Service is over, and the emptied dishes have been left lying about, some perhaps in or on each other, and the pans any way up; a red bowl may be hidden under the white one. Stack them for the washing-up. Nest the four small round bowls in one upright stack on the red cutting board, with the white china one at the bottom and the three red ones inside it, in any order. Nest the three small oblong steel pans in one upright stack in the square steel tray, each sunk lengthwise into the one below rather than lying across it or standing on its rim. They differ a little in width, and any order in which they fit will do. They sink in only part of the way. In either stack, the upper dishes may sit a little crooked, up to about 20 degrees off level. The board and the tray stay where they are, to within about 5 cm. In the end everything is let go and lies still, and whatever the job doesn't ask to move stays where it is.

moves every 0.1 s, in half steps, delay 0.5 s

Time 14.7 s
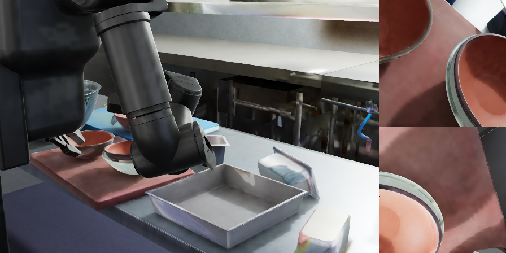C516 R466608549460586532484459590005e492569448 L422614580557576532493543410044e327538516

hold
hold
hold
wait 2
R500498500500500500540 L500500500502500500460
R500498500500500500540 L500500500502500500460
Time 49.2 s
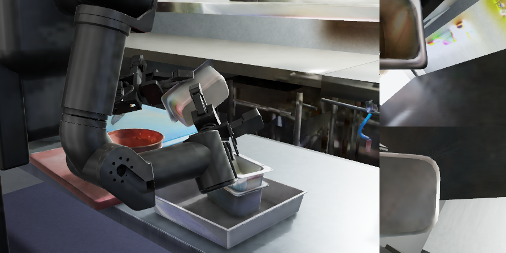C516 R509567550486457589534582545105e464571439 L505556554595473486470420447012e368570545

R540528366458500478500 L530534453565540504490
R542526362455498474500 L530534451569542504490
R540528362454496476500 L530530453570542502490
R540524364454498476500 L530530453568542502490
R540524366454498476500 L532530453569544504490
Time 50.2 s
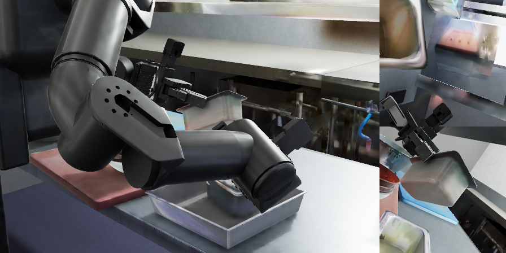C516 R525583491480514597558582500105e473543396 L514571539570521432435480427012e390560578

R503498506 L511522487514510499490
R503498506 L502518500
R503498506 L500506498
R500498504
hold
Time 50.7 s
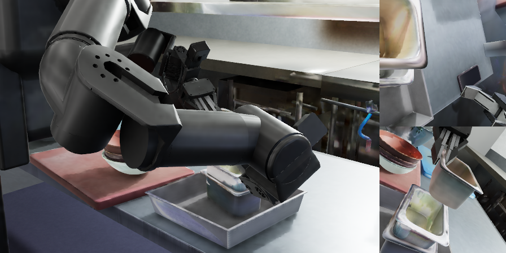C516 R528585478480529594563577490105e473535390 L521581528546560434414511450012e412549586

hold
hold
hold
hold
L501500492500500502490
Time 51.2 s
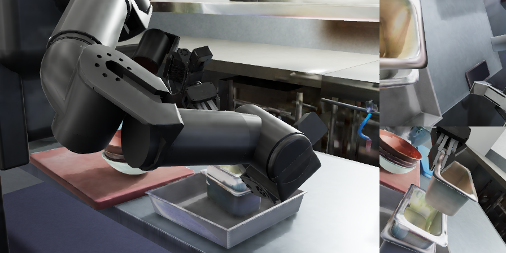C516 R528585478480529594564576490105e473535390 L522584527544563436413513453012e415547586

L503500484
L505500465501500506490
L508500453501500508490
L509500449501502506490
L510504457
L507514471500500504490
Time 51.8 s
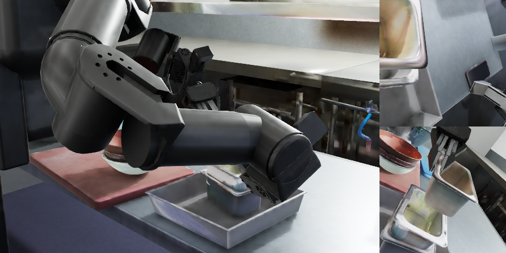C516 R528585479480529594564576490105e473535390 L522584526543563436413512453012e416547585

L504518480
L505522486
L505522488e508498497
L503518488e504498500
L505514491498498498490
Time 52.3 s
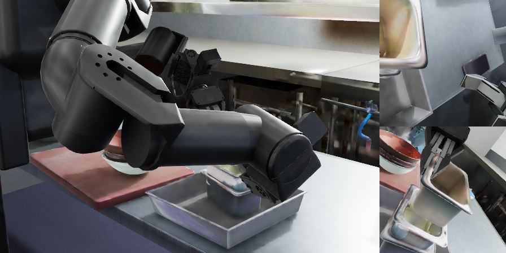C516 R528585479480529594564576490105e473535390 L524585516540566436412508454012e422548581

L505512491494498497490
L499518494494500499490
L498520498494500499490
L496524502496498498490
L494528503
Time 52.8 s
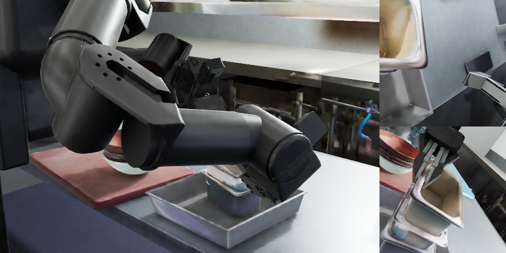C516 R528585479480529594564576490105e473535390 L525589513539566436412507454012e424548579

L496526500e496498504
L498520500e501494506
L498514504
L500506502
hold
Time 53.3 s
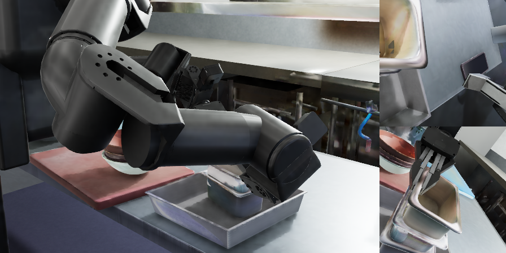C516 R528585479480529594564576490105e473535390 L525593512541562433412508453012e423550578

hold
hold
L500502502498500500528
L500500502498500500528
L491490513500500500523
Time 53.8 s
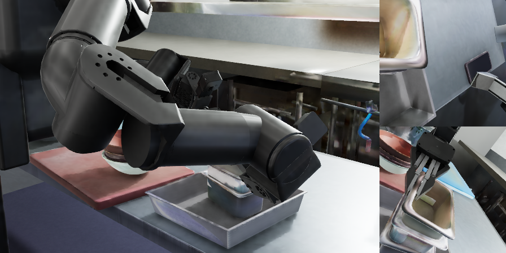C516 R528585479480529594564576490105e473535390 L525597512541562433412507453012e422550578

L484482524500500500506
L470464551
L456450570
L446450593502496498500
L439454602502494498500
L449472585
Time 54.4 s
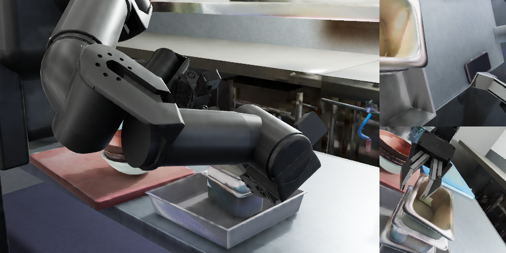C516 R528585479480529594564576490105e473535390 L524596514542562433412508453038e420550580

L463482562502496498500
L480490528
L493496511
hold
hold
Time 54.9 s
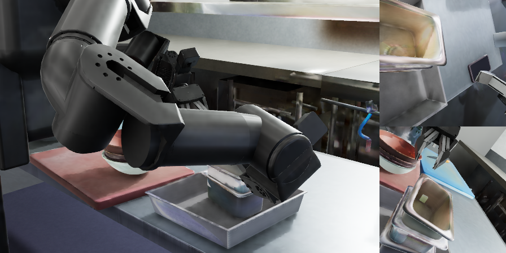C516 R528585479480529594564576490105e473535390 L511585533543561434413508451039e406545592

hold
hold
hold
hold
hold
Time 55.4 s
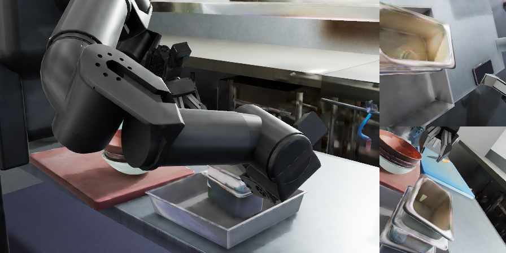C516 R528585479480529594564576490105e473535390 L508583539545562435414509449039e400543595

hold
hold
hold
hold
hold
